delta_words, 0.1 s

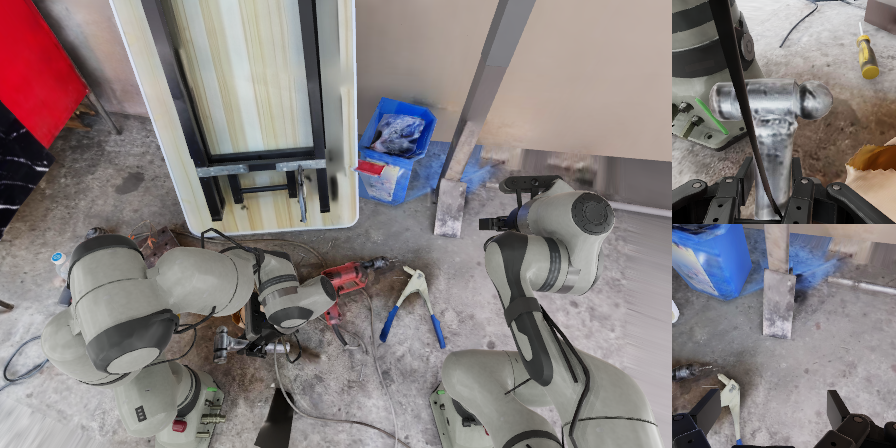R 397 846 501, 0 88 48, 100 -1 1, 88. L -281 1139 287, -73 64 -22, -16 14 98, 35. Camera 1240, -1 86 51, 100 1 0

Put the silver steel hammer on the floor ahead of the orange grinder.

L left 37 up 7 away 3 cw 3 close 35
